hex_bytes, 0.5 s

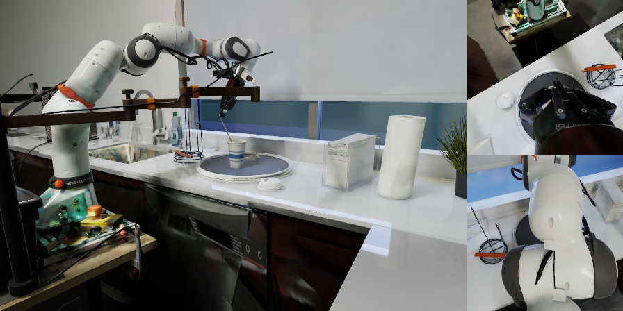R -52 128 1341, -42 88 -20, -41 1 91, 3. Camera 395, 0 23 97, 100 2 0

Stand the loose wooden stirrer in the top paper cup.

7828068AA8018087FFFEA
